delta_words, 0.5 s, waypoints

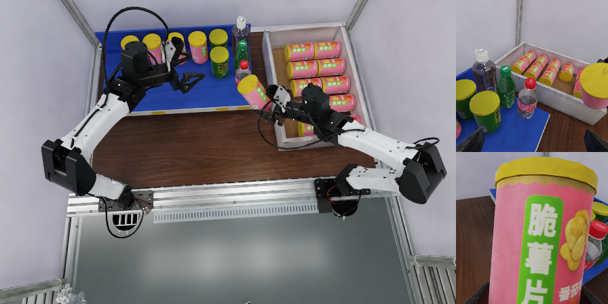R 99 800 444, -84 31 44, 43 -12 90, 70. L -113 719 525, 86 27 43, 47 -13 -87, 92. Camera 1031, -1 95 32, 100 1 0

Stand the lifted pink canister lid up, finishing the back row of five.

R left 70 up 18 away 7 tipaway 2 tipleft 19 close 11 L right 72 up 13 near 69 tipnear 7 cw 13 tipleft 2 open 1
